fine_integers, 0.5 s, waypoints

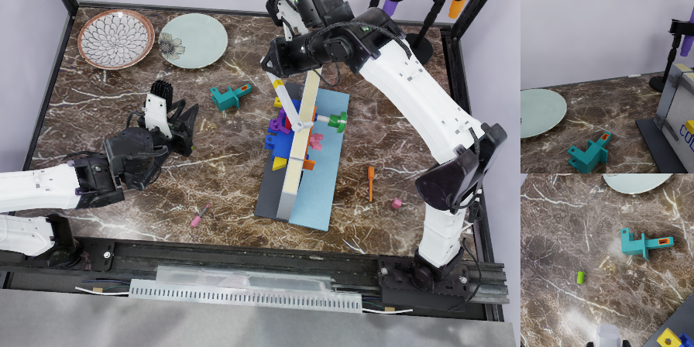R 346 -26 290, 30 59 -75, 53 -76 -38, 14. L 263 131 245, 91 -38 -16, -37 -92 10, 28. Camera -156 -26 926, 39 1 -92, 6 -100 2
34627,-2573,28960,-24519,-6059,-6199,1358,26266,13086,24546,21509,-3120,17957,2822

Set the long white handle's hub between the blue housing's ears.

29566,-8377,28588,-21857,-8261,-7062,0,25242,9802,24675,21877,-7708,18549,2716
